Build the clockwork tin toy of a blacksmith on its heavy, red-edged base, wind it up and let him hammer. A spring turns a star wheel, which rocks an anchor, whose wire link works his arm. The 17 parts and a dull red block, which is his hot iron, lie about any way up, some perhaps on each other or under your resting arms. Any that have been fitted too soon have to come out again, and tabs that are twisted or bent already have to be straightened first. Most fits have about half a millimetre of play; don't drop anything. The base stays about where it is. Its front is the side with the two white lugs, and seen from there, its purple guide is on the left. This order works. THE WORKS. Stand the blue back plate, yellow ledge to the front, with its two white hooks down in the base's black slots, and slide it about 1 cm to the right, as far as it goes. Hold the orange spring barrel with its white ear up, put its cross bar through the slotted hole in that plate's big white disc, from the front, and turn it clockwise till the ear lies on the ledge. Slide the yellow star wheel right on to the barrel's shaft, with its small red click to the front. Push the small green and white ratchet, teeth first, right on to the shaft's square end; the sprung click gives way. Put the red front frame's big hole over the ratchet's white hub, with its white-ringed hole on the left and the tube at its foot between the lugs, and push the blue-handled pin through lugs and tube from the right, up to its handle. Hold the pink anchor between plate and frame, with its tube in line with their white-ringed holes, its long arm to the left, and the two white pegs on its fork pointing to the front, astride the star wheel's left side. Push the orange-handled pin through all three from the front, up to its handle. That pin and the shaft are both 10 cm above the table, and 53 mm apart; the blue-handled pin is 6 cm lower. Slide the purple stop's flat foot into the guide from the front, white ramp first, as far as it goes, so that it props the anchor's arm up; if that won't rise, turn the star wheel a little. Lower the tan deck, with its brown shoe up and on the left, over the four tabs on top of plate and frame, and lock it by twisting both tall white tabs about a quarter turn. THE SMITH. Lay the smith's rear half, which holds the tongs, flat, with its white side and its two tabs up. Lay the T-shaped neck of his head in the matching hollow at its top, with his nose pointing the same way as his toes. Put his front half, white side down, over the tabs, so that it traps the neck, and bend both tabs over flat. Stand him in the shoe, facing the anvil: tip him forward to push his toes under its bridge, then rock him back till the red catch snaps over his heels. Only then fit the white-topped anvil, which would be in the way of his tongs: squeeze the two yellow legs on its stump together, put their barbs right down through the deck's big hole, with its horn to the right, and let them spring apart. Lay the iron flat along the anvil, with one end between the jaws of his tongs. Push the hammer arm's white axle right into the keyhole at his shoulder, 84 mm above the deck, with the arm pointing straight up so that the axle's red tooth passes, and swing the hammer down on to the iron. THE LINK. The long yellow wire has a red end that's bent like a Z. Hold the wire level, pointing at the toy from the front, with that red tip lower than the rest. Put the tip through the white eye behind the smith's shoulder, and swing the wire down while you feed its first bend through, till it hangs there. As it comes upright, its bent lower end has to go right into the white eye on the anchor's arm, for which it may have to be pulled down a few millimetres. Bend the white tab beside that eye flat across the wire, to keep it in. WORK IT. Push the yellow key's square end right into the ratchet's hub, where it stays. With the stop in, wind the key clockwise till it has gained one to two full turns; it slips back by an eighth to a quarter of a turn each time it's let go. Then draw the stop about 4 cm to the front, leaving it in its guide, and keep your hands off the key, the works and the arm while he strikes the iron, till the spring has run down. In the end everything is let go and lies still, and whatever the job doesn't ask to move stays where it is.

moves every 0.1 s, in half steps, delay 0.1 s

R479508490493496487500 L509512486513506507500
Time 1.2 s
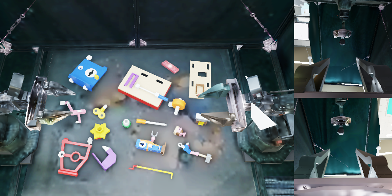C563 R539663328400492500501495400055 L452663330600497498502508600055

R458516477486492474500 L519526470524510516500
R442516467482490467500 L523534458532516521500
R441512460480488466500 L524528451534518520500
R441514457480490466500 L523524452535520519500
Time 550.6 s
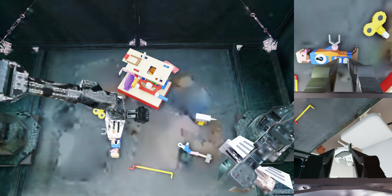C563 R554685278451577459566502425036 L476733338498600499500501600016

L493518499
L492520500500500506500
L492518500
L492518500
L493518499
L493518499
L493518499
L492518500
L493518499
L492518500
L493518499
L493518499
L493518499
L493518499
L492518500
L493488499
L492458500499498504500
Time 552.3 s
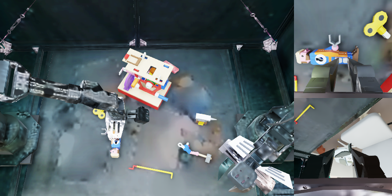C563 R554685278451577459566502425036 L476734337497600499500501600016

L494448508500484503500
L507442516501468496500
L510448524501460493500
L511452528501458493500
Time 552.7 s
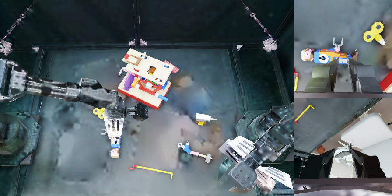C563 R554685278451577459566502425036 L473730337492600498492501600016

L508456528501456493500
L508460526501456493500
L510468513501458493500
L510474504501458493500
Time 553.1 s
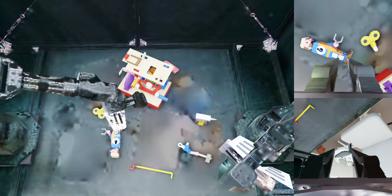C563 R554685278451577459566502425036 L474725340493600497463500593016

L510482496501458493500
L510488490501458493500
L510492485501460493500
L509494477501462493500
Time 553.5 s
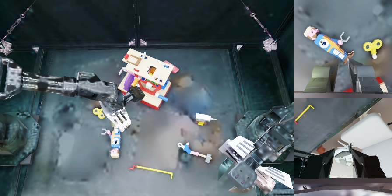C563 R554685278451577459566502425036 L475724340495600497439499579016

L504498476501462496500
L502500476501460496500
L502502476501460496500
L502504476501460496500
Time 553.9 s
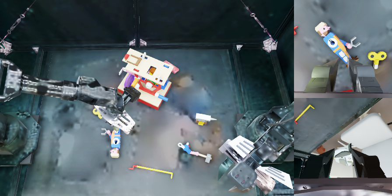C563 R554685278451577459566502425036 L475725335497600497421499561016

L500504477501462496500
L499504479500462497500
L499506479500462497500
L499506479500462497500
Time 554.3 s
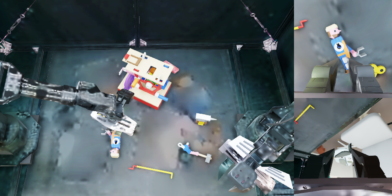C563 R554685278451577459566502425036 L476727332499600497409500541016

L499504484501476499500
L499504487501478499500
L497504489500476500500
L494506489500476500500
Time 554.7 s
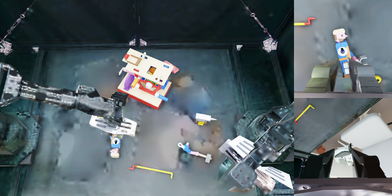C563 R554685278451577459566502425036 L476728328500600497402501521016

L496508487500476500500
L496508484500476500500
L496508484500476500500
L496506490500484500500
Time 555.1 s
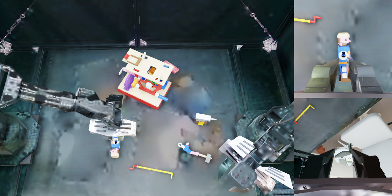C563 R554685278451577459566502425036 L476728326501600497400501504016

L497504497500492500500
hold
L496502501
L496502501
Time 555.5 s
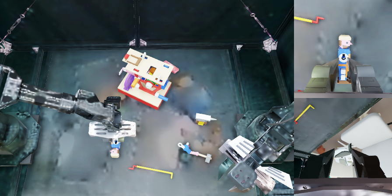C563 R554685278451577459566502425036 L476729325501600497400501499016

L496502501
hold
hold
hold
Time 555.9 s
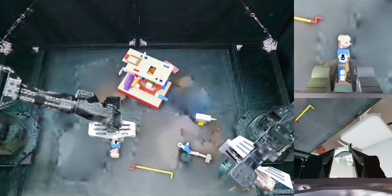C563 R554685278451577459566502425036 L475729325501600497400501499016

hold
L501498501500500500539
L501498501500500500539
L501498501500500500526
L501498501500500500507
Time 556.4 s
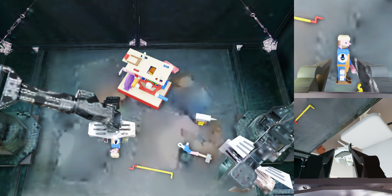C563 R554685278451577458566502425036 L475729325501600497400501499051

hold
hold
L501516501
L501528501501502499500
L500536500
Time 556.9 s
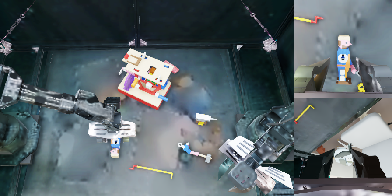C563 R554685278451577459566502425036 L475730325501600497400501499054

L499534501
L496526501
L496524501
L496522501
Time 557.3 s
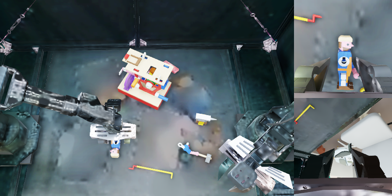C563 R554685278451577459566502425036 L476734325502600498400502499054

L496524501
L496524501
L496522501
L494516500
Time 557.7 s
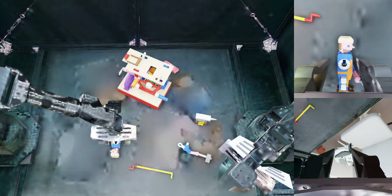C563 R554685278451577458566502425036 L476737325502600498400502500054

L494510500
L494508500
L496506501
L496506501
L496506501
L497506500
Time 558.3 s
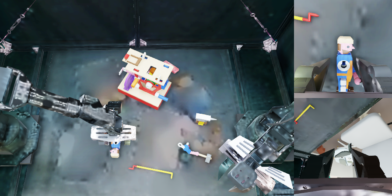C563 R554685278451577458566502425036 L475739325502600498400502500054

hold
hold
hold
hold
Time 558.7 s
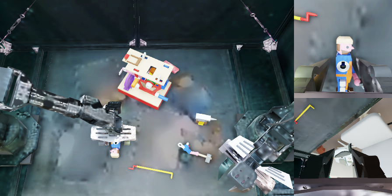C563 R554685278451577459566502425036 L475739325501600498400501500054

L500498500499500499460
L500498500500500500460
L500500500500500500460
L500500500500500500470
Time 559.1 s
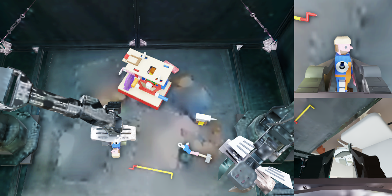C563 R554685278451577459566502425036 L475739325501600498400501500030

L500498500500500500470
L500498500500500500470
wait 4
R493498530500512500500 L500478500
R485496559499522501500 L500458500
R481496578500528500500 L506442500
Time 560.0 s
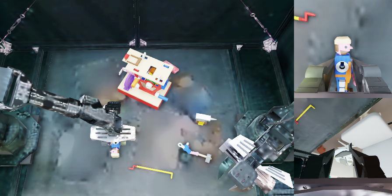C563 R554684280450576459565502424036 L474739325499600498400499500031

R482500588500532500500 L511432492497496489490
R487502589500534500500 L516428482496492482490
R491502582500530500500 L516432479497492480490
R498504583499532499500 L510440468496490476490
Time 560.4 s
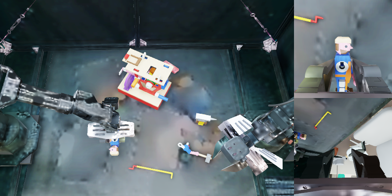C563 R551683294442575468550502414036 L475729324504600497400504497031

R502506588500532497500 L506448460493488473490
R505508576501528499500 L506456463493488473490
R508510576501530499500 L505454462490488473490
R514510579500534500500 L502452459489486472490
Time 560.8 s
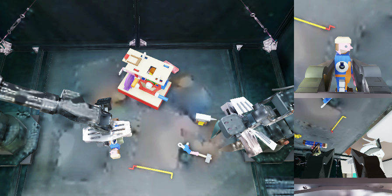C563 R551682307437575479534502406036 L476721319519598495402518488031

R512510572499530499500 L502458465490488476490
R518510572500532497500 L499454462487488476490
R523512575500534497500 L497450460485486473490
R521512561501528499500 L499458465486490477490
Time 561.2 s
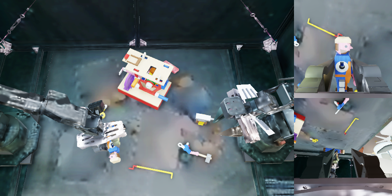C563 R553682318434574488519502402036 L476714314531595492407529479031

R526516564500532497500 L499458465485490476490
R533516568499534499500 L500454463480488474490
R528514557499530499500 L500462469485492479490
R533516557499532499500 L513464473482490479490
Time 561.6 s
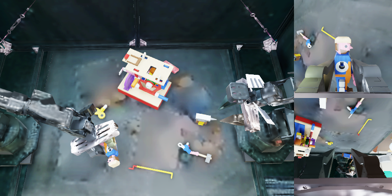C563 R558683331432573503498502400036 L476706308547587486415541467031

R542518557500534497500 L524460473479488476490
R532518547500528497500 L521468479485492481490
R536518546500530497500 L533468485483490480490
R545520548499534499500 L547466490479486476490
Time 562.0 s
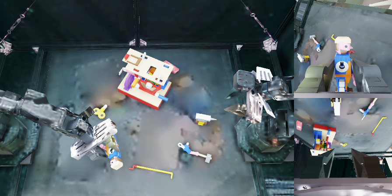C563 R564684339433572515481502402036 L479700305558579481423547457031

R535520538499528499500 L564458499473482470490
R517516523497516497500 L573458512473478470490
R503512503 L575458527476476470490
R501510501 L578450533479474467490
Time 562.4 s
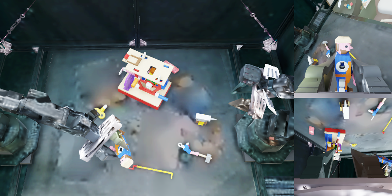C563 R568685345434572523469502405036 L488694305572566477436551443031

R503512503 L575446542480472466490
R503512503 L573446549482470467490
R503510503 L551462537489480477490
R500504500 L546462541489480477490
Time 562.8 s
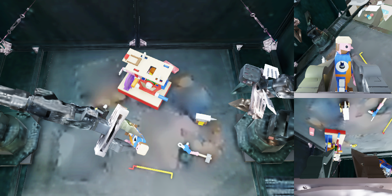C563 R569686345435572523468502405036 L498687311585550483455553428031

L549458550487476476490
L541462541490480479490
L539462551490478479490
L542458560490474476490
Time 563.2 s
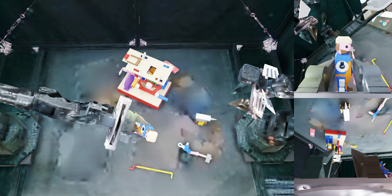C563 R569686345436573523468502405036 L504682318591540491470552420031

L534464551494478480490
L531466557494476480490
L532462567492472477490
L526466558494476480490
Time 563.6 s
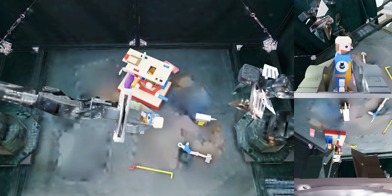C563 R569686345436573523468502405036 L509678326595530502486550415031

L522468565496474482490
L521466572494470480490
L518470561496474482490
L512472569497472483490
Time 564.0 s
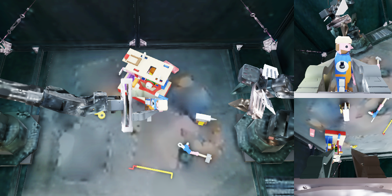C563 R569686345436573523468502405036 L511675335597522514502548412031

L511470576496468482490
L508472565499474484490
L502474571499472484490
L499474579497468483490
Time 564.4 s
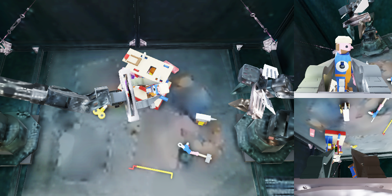C563 R569686345436573523468502405036 L512672347594514530521545413031

L501476566499474484490
L495478569500470486490
L489478578500466486490
L491482565500472489490
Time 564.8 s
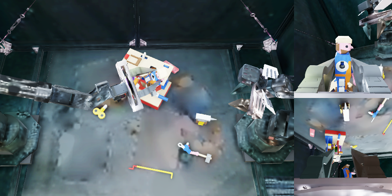C563 R569686345436573523468502405036 L511670358589508545539541417031

L484482569500470489490
L480484576499466487490
L483484562500472489490
L477488565501470490490
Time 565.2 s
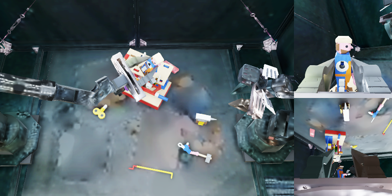C563 R569686345436573523468502405036 L508669369580504560555537425031

L470488572501464490490
L475490561500470492490
L468490562501470493490
L464492563501466493490
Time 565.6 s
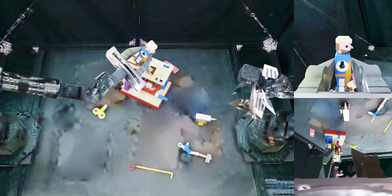C563 R569686345436573523468502405036 L503669379568502573568535436031

L470492555501472493490
L471498548500474494490
L471502542501476496490
L474506539501476496490
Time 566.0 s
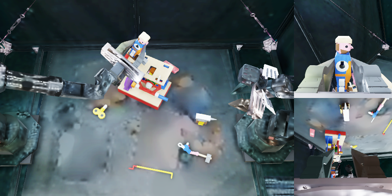C563 R569686345436573523468502405036 L497670387556501583578533447031

L480500534501480496490
L491504520501488496490
L497508511503494497490
L501510504
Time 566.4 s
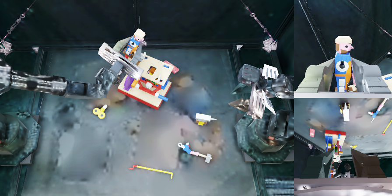C563 R569686345436573523468502405036 L494673391548501588583532455031

L501510504
L501512504
L500514503
L500516503
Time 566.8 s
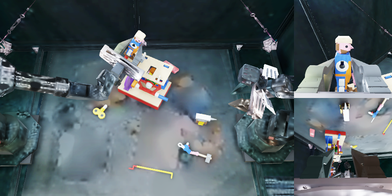C563 R569686345436573523468502405036 L494675391547500588584531455031

L500510503
L500504503
hold
hold
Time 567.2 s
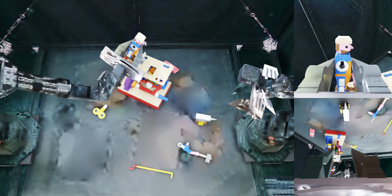C563 R569686345436573523468502405036 L495677391547500588584531455031

hold
hold
hold
hold
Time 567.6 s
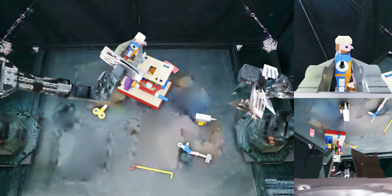C563 R569686345436573523468502405036 L494676392547499588584532456031

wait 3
L500504500
L500510500
L499512501
L499512501500498500490
L500510503
L500508503
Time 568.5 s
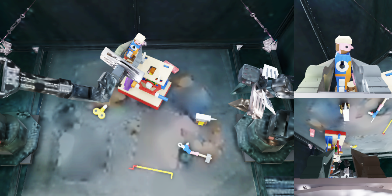C563 R569686345436573523468502405036 L494678392546499589584532457031

L500506500
L499504499
L497506497
L499506496
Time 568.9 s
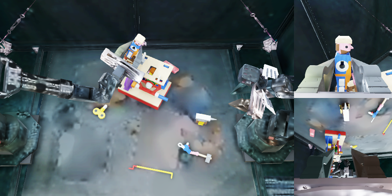C563 R569686345436573523468502405036 L494679392546499589585531457031

L500508497
L503506497
L503504497
L501504499
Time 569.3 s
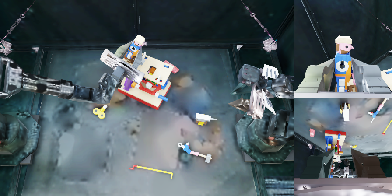C563 R569686345436573523468502405036 L494680392545499589585531457031

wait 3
L504500496
L507500496497500497490
L506500497494500491490
L506500497492500486490
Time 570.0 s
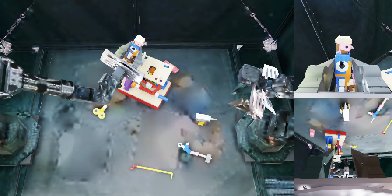C563 R569686345436573523468502405036 L494680392545499589585531457031

L501502499489502480490
L496502501487502476490
L490502504486502477490
L486504508486500480490
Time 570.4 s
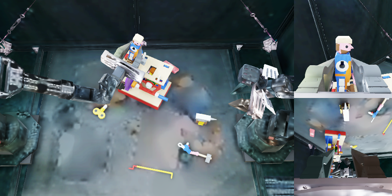C563 R569686345436573523468502405036 L494680392545498589588517456031

L487502507490500487490
L487504507492500489490
L484502507490500484490
L489502506492500486490
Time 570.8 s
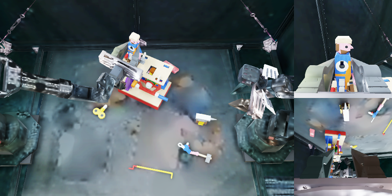C563 R569686345436573523468502405036 L492680393545499589589506455031

L487504504493500487490
L487506504492502486490
L490504504493502490490
L494504503
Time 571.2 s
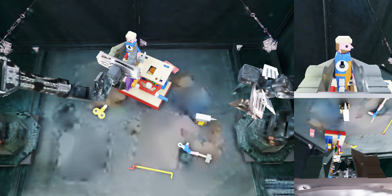C563 R569686345436573523468502405036 L490681394545498589589496455031

L496502501
L497504500
L496504501
L497504500
hold
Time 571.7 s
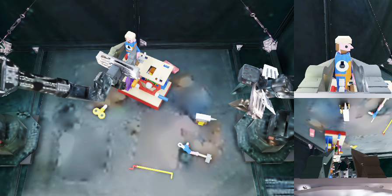C563 R569686345436573523468502405036 L490681394546498589589495454031

L499502501
hold
L499506501
L499508501
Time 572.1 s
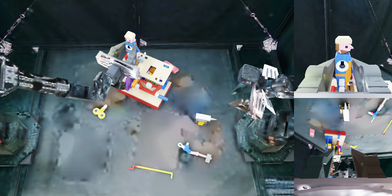C563 R569686345436573523468502405036 L490681395546499589589495454031

L499508501
L499508501
L499510501
L499508501
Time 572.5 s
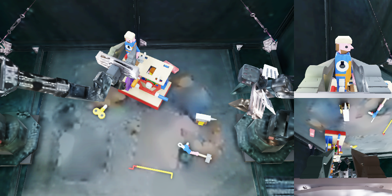C563 R569686345436573523468502405036 L490681395546498589589494454031

L499510501
L500508503
L500508503
L499508501
L500508500
L499506501
L500506503
L500506503
L500506500
L500506500
L500506503
L500506503
L500506500
L500502500
L501500501
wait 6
L500500503500500500514
L500500503500498500509
L499500501500498500507
L501488499
